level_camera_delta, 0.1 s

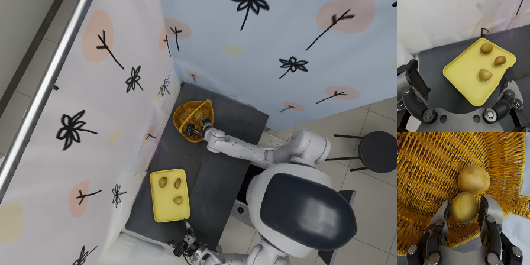R 30 1301 199, -26 83 50, 19 -46 87, 49. L -115 1162 -367, -75 29 59, 62 1 78, 121. Camera 1371, 0 99 11, 100 0 0

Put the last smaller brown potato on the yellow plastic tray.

R499489491504484507493
